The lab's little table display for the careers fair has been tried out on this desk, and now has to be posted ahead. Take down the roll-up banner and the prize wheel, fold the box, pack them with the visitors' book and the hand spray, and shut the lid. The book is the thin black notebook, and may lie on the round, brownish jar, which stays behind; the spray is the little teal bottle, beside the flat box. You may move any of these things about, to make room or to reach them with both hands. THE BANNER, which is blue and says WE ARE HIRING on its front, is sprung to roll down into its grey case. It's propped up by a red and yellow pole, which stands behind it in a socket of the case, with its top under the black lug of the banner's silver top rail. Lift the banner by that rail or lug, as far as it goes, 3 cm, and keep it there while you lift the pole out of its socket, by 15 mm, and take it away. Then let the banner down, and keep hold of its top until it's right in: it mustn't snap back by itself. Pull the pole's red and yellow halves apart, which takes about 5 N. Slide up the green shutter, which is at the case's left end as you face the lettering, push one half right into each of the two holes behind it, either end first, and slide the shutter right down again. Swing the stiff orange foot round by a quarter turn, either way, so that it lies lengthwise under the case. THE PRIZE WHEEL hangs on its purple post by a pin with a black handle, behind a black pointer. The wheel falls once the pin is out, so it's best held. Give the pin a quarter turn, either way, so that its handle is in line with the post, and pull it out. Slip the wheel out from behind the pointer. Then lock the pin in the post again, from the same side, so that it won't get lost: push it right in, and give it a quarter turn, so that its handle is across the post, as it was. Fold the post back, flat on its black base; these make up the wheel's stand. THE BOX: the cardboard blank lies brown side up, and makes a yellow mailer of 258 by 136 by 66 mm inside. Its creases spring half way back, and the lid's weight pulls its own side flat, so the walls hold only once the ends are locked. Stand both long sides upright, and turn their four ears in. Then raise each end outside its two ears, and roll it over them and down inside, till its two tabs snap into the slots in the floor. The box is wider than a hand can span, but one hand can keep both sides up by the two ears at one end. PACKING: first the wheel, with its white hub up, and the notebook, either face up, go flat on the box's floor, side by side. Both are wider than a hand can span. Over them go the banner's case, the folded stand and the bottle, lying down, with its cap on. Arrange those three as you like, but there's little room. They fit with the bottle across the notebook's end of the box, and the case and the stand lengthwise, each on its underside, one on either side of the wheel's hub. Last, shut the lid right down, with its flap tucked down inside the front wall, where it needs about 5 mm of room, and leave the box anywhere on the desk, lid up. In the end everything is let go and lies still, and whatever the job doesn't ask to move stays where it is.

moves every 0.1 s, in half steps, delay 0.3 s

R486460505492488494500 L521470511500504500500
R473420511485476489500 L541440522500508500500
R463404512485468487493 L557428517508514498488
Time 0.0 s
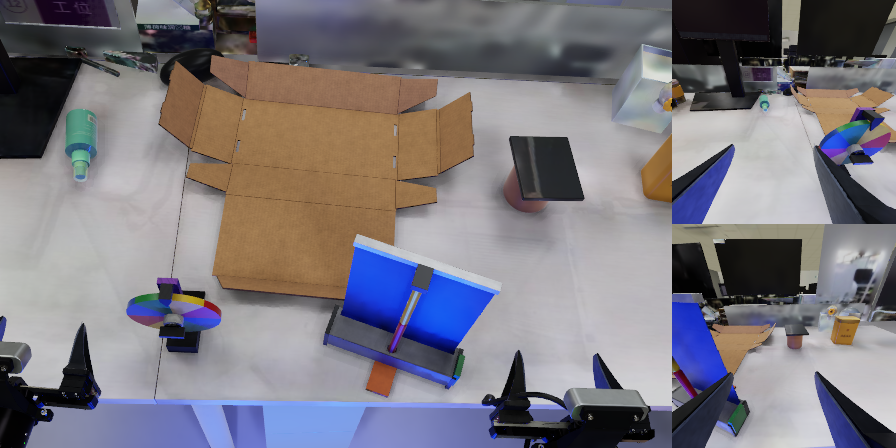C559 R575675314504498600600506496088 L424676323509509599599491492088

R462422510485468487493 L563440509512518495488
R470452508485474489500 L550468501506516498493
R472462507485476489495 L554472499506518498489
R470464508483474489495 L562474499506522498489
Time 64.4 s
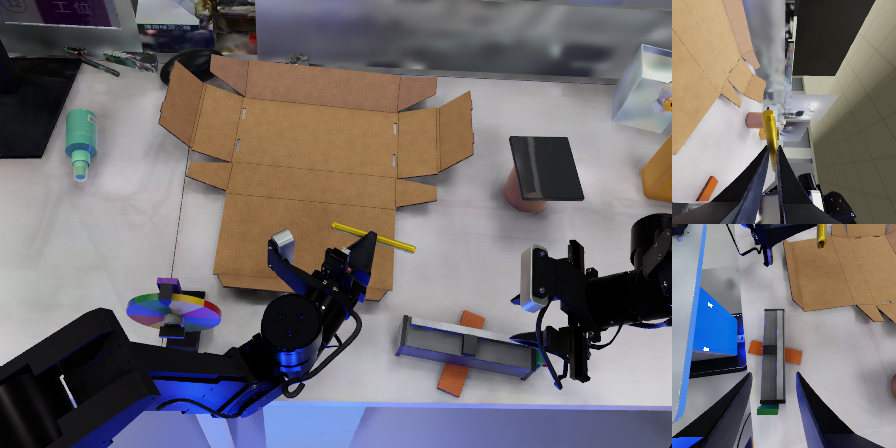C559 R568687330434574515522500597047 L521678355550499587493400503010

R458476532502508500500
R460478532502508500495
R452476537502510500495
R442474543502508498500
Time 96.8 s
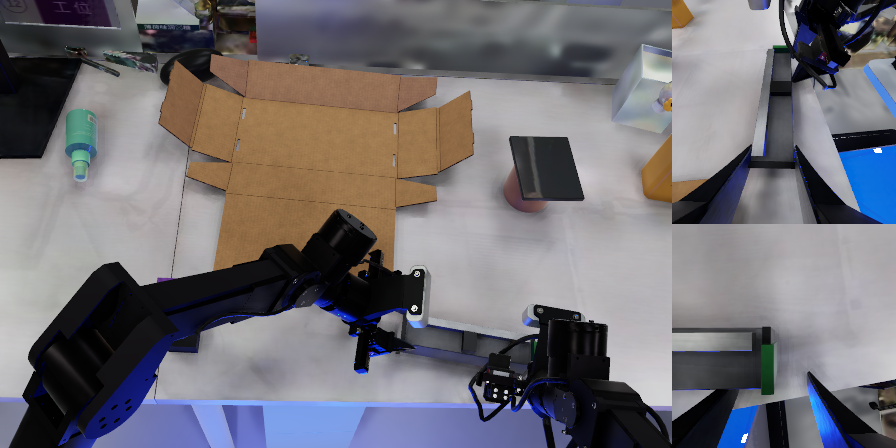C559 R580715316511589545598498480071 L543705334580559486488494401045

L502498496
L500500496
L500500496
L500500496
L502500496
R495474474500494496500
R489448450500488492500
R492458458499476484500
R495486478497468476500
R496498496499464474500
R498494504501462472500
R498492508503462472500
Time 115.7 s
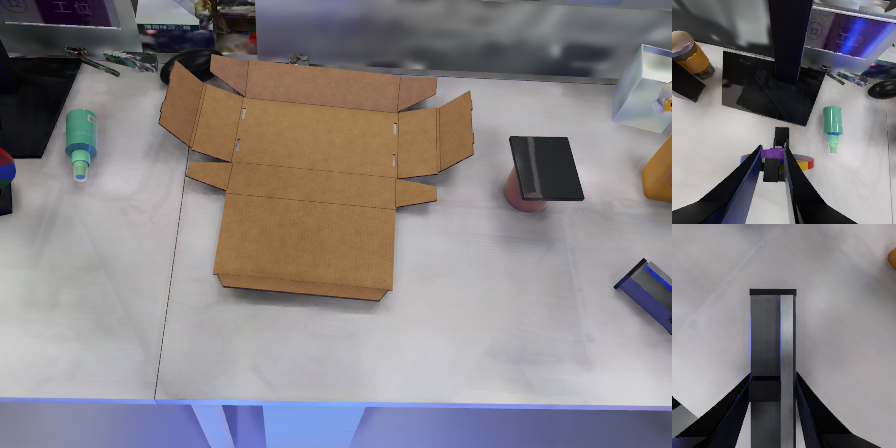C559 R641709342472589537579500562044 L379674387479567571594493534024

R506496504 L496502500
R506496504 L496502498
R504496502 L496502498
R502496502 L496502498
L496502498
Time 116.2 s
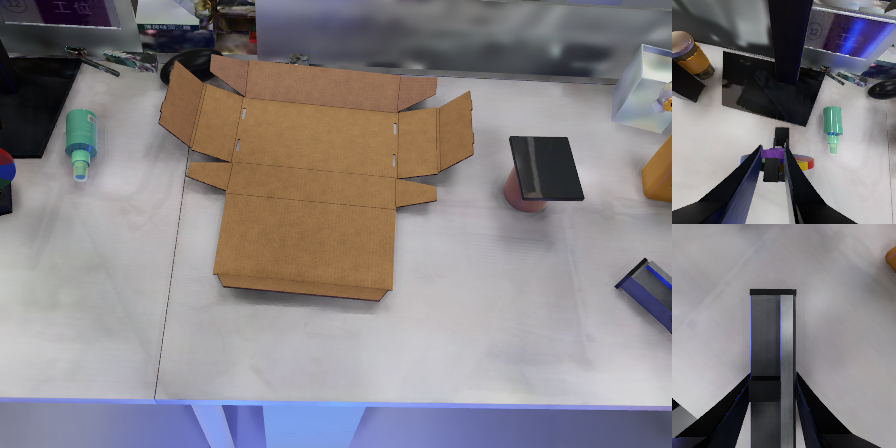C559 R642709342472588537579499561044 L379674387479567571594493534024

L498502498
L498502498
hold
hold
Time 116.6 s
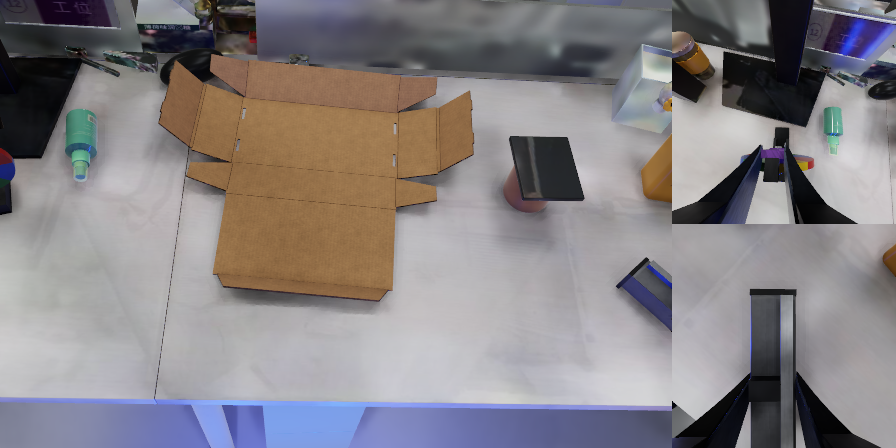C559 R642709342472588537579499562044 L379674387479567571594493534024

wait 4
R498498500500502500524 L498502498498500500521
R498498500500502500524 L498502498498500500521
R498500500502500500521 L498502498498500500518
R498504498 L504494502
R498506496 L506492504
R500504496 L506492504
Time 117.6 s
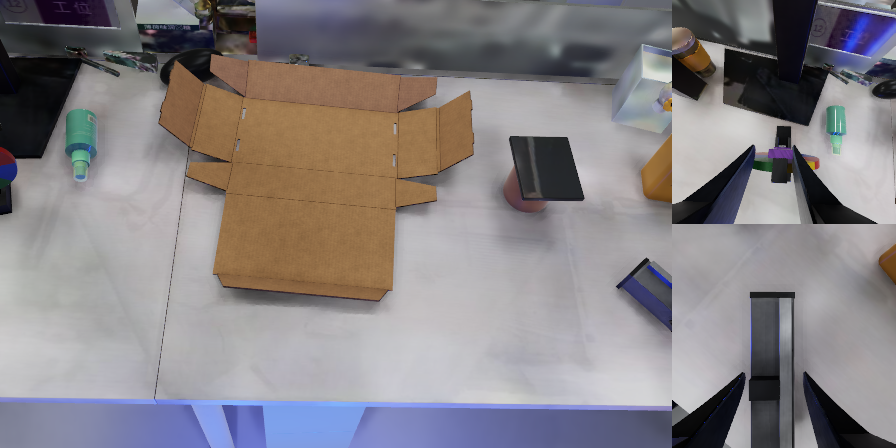C559 R642708343472588538579498562064 L378675386478568570593494535042

L506494504
R506472492498502498500 L511480487
R507444486 L516468469502500498500
R511422481500504498500 L522460459
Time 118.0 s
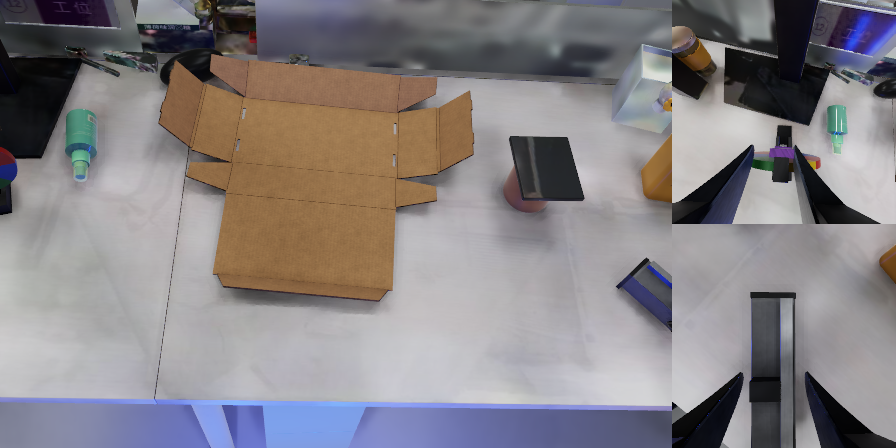C559 R642709342472588538579498562066 L378675386478569569593494536043

R509448484 L515476471
R494468492500516502500 L522482465496496492500
R480474501500528504500 L533478450493492486500
R484474507502526502500 L532478454495492488500
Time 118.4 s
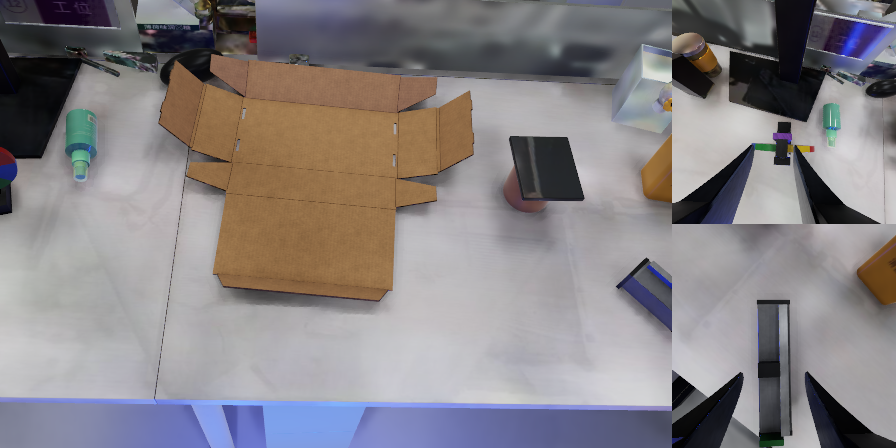C559 R643700341474588540580497560066 L379670382478567570593494536043

R485484515506528502494 L534480454495490486500
R479500515506534504494 L541488448493488482500
R483500515504530504500 L534490454493488484500
R485496519508530504500 L538488456493488484500
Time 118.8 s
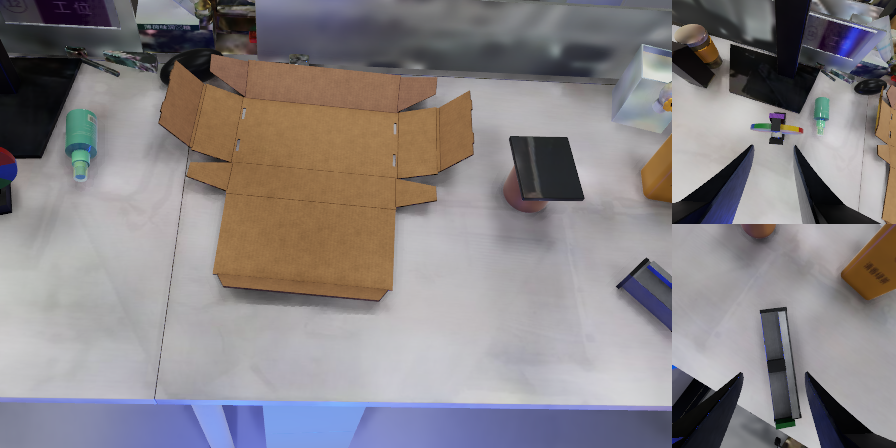C559 R641693340478587543586497551066 L384664375479569569592490538043

R481498519508534506500 L545490450491484482500
R485498515506528506500 L538488456493486484500
R487496519510528505494 L544490460493484484500
R481500519511532509494 L552494457491482482500
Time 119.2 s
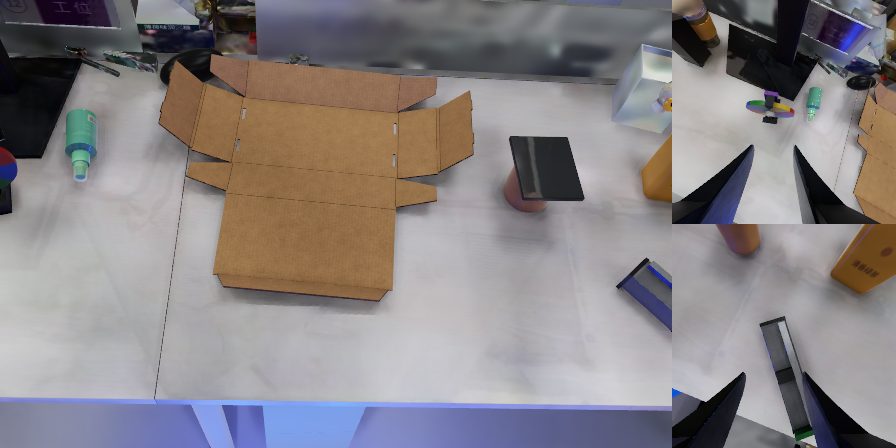C559 R637693342484586549594498535061 L391662367482574565588483544043

R485498517510528507500 L546492464493484484500
R485496519513528509500 L546490468495482484500
R483496519515530511500 L552492465491478484500
R487496517513526509500 L546494470493482488500
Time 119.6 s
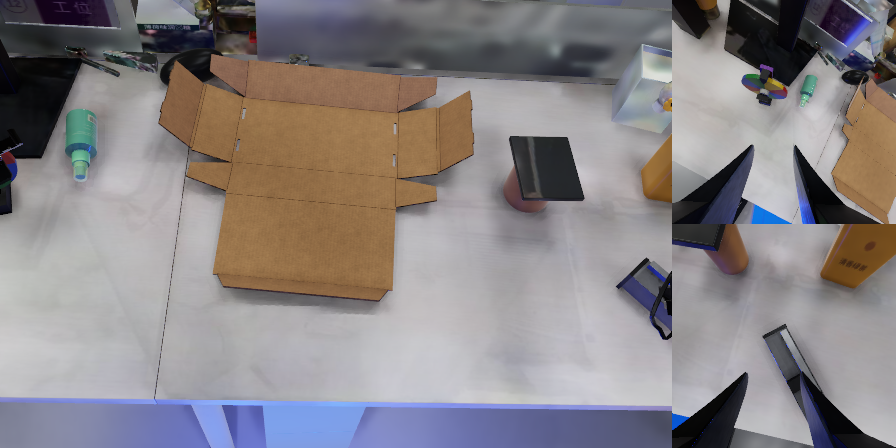C559 R631694344490582556599502515056 L401659358484579559581476554043

R485494521513526509494 L548496469493480488500
R481494521515528513494 L556498469491478488500
R487496519513524511500 L551498473491482488500
R489496519515526511500 L549500473491478488500
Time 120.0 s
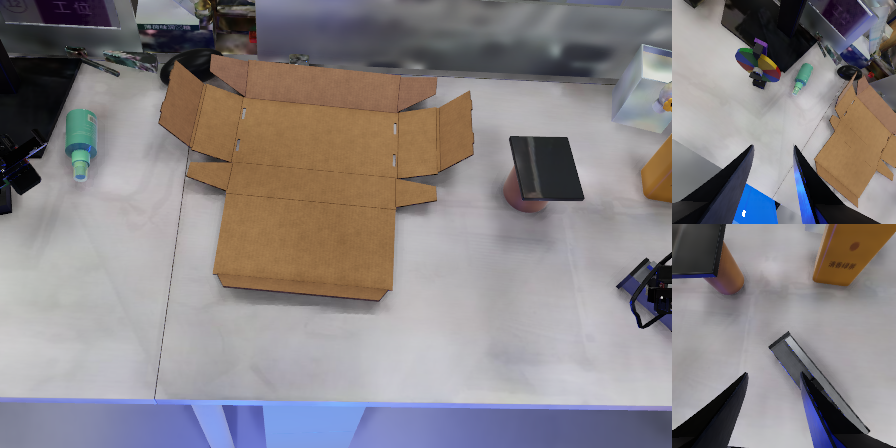C559 R627694346495578563600507499055 L410658352485582555573471562043

R485496519517528513500 L557502473491476490500
R487494517513524511500 L551504479492480492500
R489492519515524513494 L549506479492478492500
R487494519517528515494 L555508479492476492500
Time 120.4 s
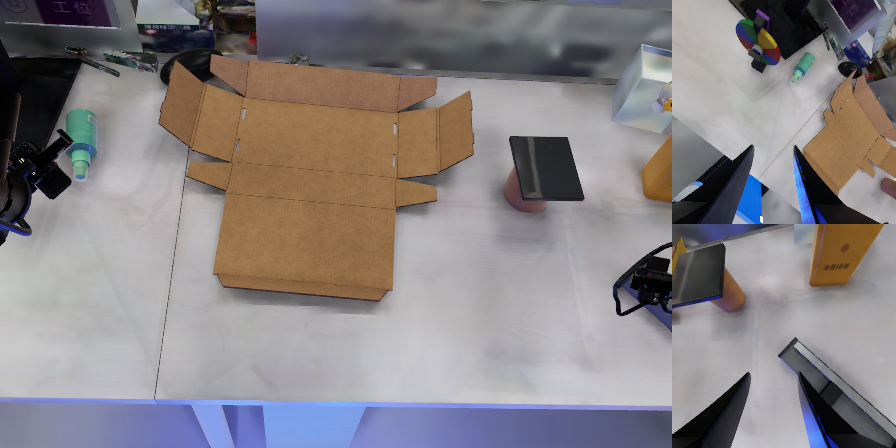C559 R623694348498573568598515487050 L419657348486585551564469570043

R491496516515524513500 L549508479494480494500
R491492520515522515500 L549508481494478496500
R487492521517524517500 L555508481494476496500
R491494516515520515500 L549510483494480498500
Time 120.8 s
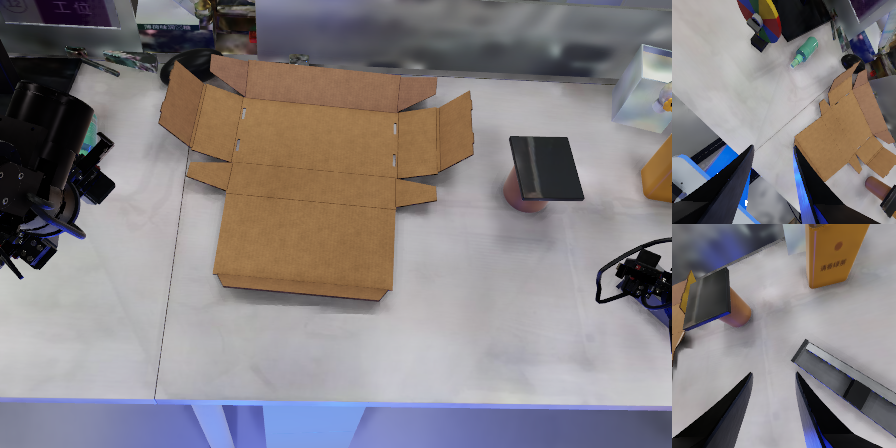C559 R617694350501567575592528474045 L433657344486588545554468578043

R489492519517520517500 L547512484496478498500
R487492519519522519500 L555512483496476500500
R489492517517518517500 L547512486496480500500
R489490519517518519495 L547516486496480500500
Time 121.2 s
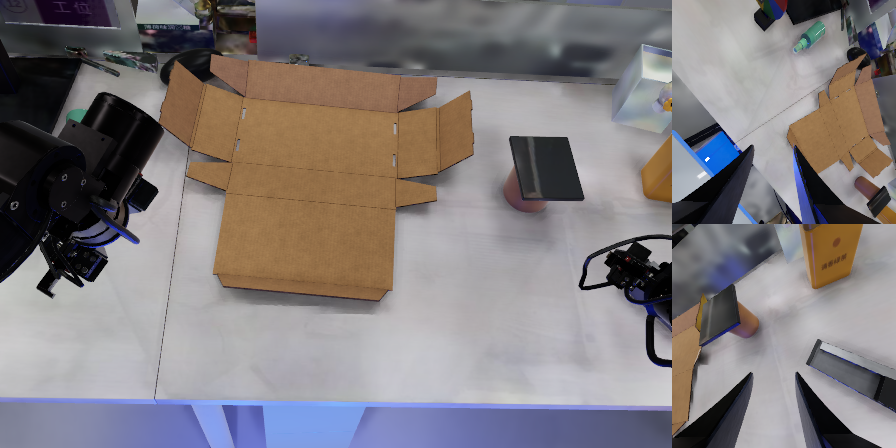C559 R613694353503561579585540466045 L444658340484590541543469584043

R489488519519520521495 L553518487498476502500
R491490516517518517500 L546518490498480502500
R491490518519516519500 L544526494498482502500
R489490519521518523500 L548530498500480504500
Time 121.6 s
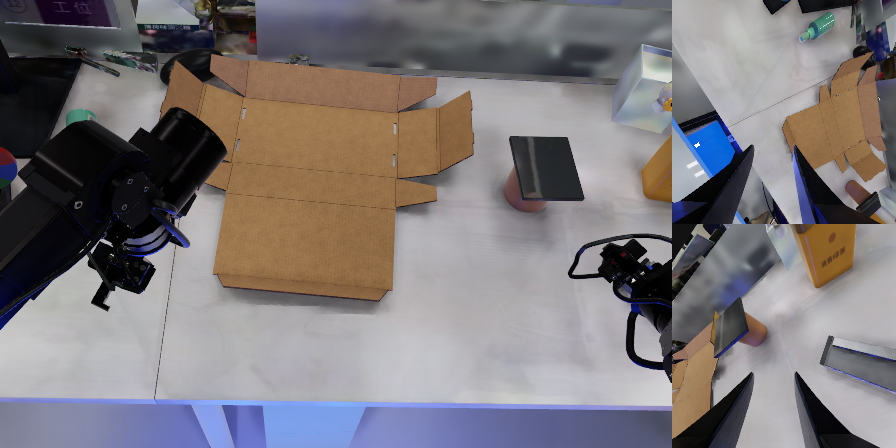C559 R608694355504554584575554462042 L455660338481590538533469589043

R491492516517516519500 L542530498500484504500
R491492516517516521500 L540536498500484504500
R489494517519516523500 L542538504502484504500
R493496514517514519500 L536534504502486504500
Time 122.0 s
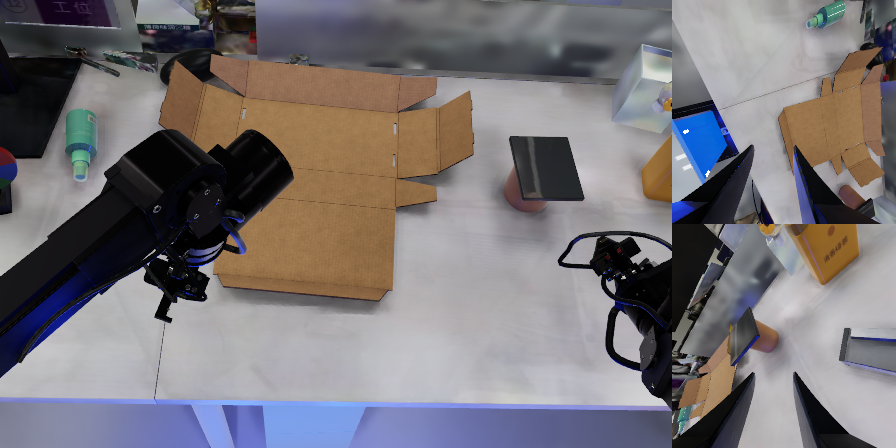C559 R604693357504547588565566462041 L465664337478591536524469592043

R491494514517514521500 L536538504502488504500
R489492517519514525500 L539542510504486504500
R491494514515512521500 L534540508502488504500
R491492514517512523500 L533546510502490504500
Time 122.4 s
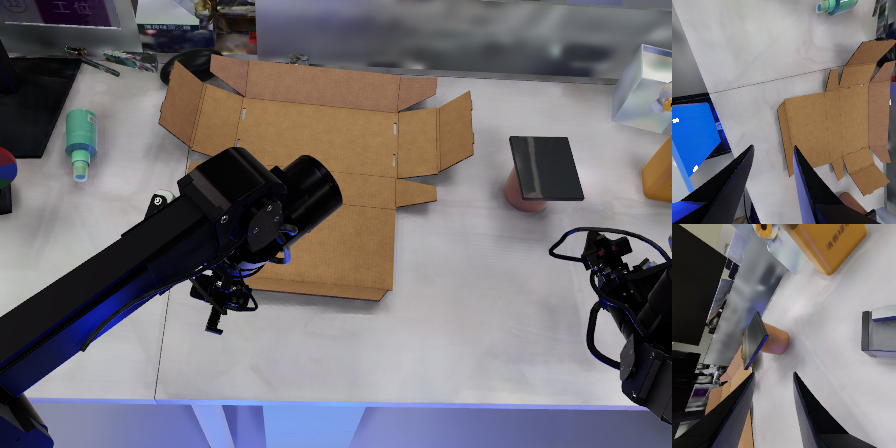C559 R600692360504538592550579465041 L475671337475590534516469594043

R489492517519512527500 L533550514504490504500
R491494513517510523500 L529544513504492504500
R491490513517508525500 L531546512504492504500
R489490515519508527500 L533548516506490504500
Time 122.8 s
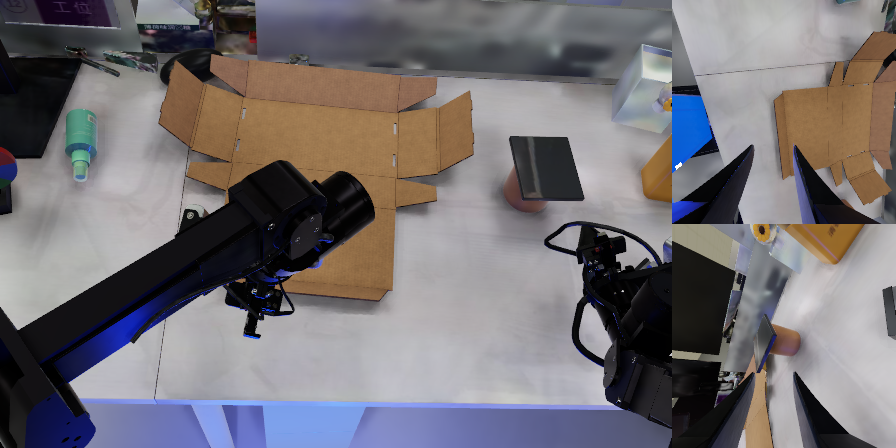C559 R596691362504532595538587469041 L481678338472590534510468594043

R491494513515508523500 L527544513504492506500
R493492510517508523500 L522546509502492506500
R495490510517508523500 L518540509504492504500
R493494510517506523500 L518544509504494506500
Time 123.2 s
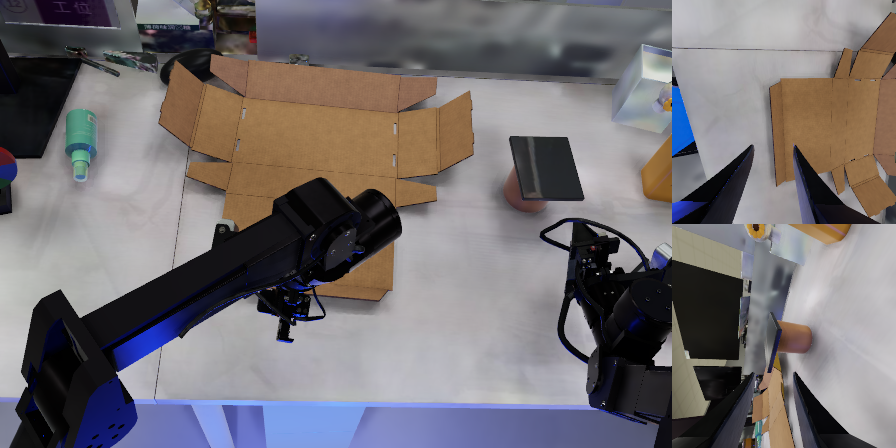C559 R592691365501523597519596477041 L490689341470589535505465594043

R496492508513506515500 L512530505502496504500
R501496514509506510500 L506522504
R503500522506506506500 L502520502
R503506524506506506500 L502524502500498506500
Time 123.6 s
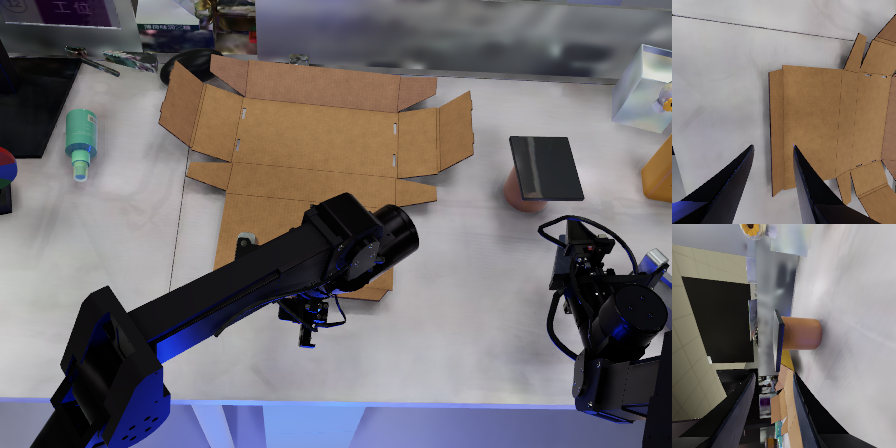C559 R589690366500516599506599484041 L494696343468588535502464593043

R505504520506504504500 L500524500500498506500
R505502518506504504500 L498520500
R505500516506504504500 L498516500
R503500516506506504500 L498518500
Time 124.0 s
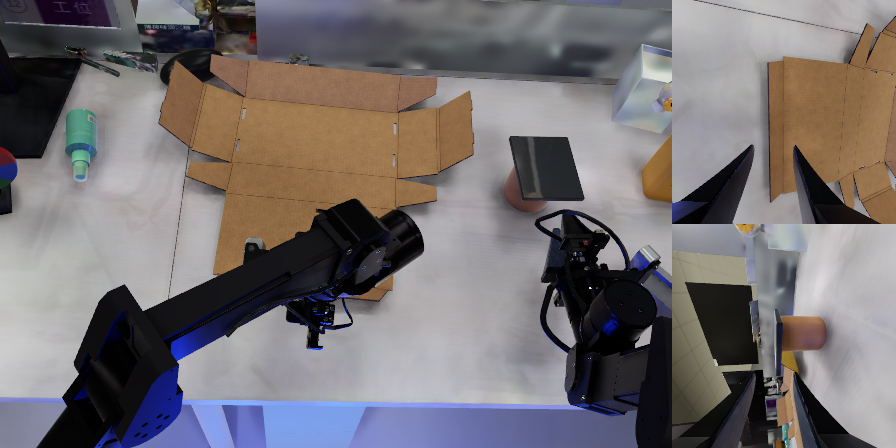C559 R588691369500513599500599487041 L496700344468588535500463593043

R503500516506506502500 L498518498500498506500
R505500512506506502500 L496514498
R508498506504504500500 L496506498
R508496504 L494502498
